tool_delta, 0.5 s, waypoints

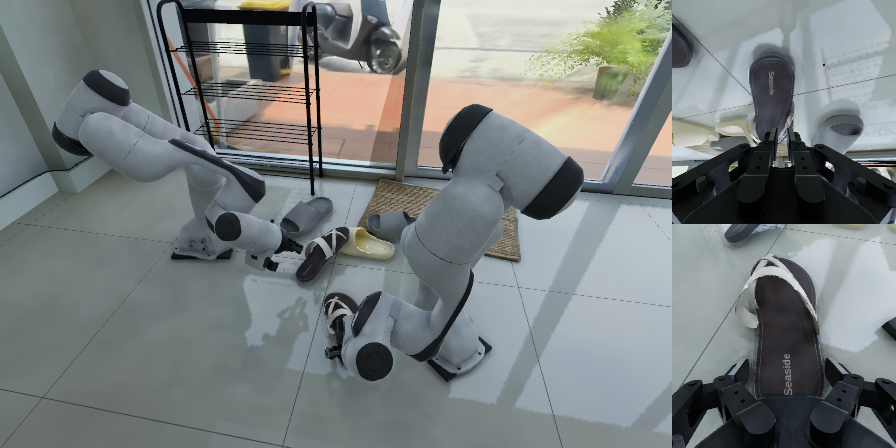R 44 874 629, -9 76 64, 99 0 13, 85. L -121 764 919, 41 69 60, -85 3 53, 13. Camera 894, 0 59 81, 100 0 0

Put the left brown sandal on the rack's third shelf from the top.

R500500500500500500501 L557490515514489489566
